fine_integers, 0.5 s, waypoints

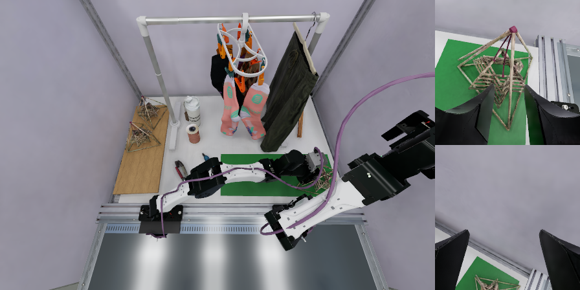R 107 -504 462, 47 -88 -6, -88 -47 0, 86. L 138 -376 145, 5 -97 -23, -99 -8 14, 37. Camera -122 17 865, 49 3 -87, 0 -100 -3
10698,-50391,46183,16221,-9697,15219,8620,13763,-37619,14547,14956,-12244,10250,3674

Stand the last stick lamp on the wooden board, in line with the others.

10682,-50395,46220,16241,-9686,15279,8620,13601,-37824,14430,14901,-12448,10213,3778
